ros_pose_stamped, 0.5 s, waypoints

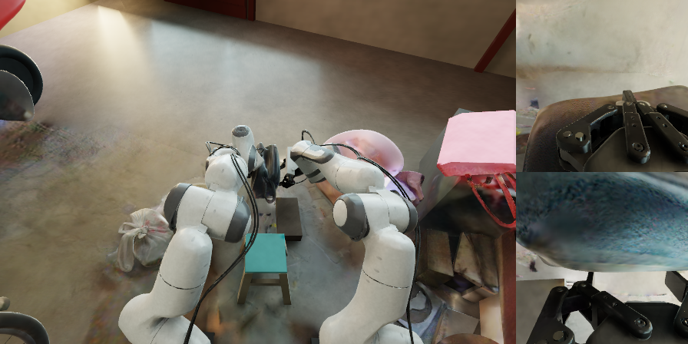R 722 -52 116, 18 62 -76, 98 -3 20, 88. L 724 87 127, 21 -10 -97, 98 -2 21, 0. Camera -114 45 1134, 65 0 -76, 4 -100 3
right_pose: {position: {x: 0.7218, y: -0.0517, z: 0.1163}, orientation: {x: -0.651, y: -0.677, z: -0.304, w: 0.160}}
right_gripper: {position: 0.0876}
left_pose: {position: {x: 0.7242, y: 0.0867, z: 0.1271}, orientation: {x: 0.713, y: 0.692, z: 0.042, w: 0.108}}
left_gripper: {position: 0.0001}

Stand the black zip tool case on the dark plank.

right_pose: {position: {x: 0.6144, y: -0.0693, z: 0.1454}, orientation: {x: -0.639, y: -0.676, z: -0.320, w: 0.180}}
left_pose: {position: {x: 0.6287, y: -0.0318, z: 0.1488}, orientation: {x: 0.722, y: 0.679, z: 0.034, w: 0.128}}
left_gripper: {position: 0.0000}
